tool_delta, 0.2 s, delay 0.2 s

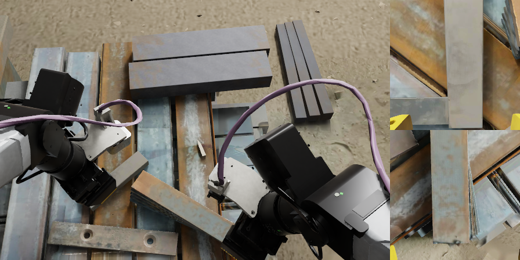R 78 613 199, -34 91 21, 53 0 85, 72. L -178 658 290, 18 97 17, 69 0 -72, 59. Camera 735, 0 86 50, 100 0 0

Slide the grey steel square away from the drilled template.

R500500500500500500500 L496504556499500499499
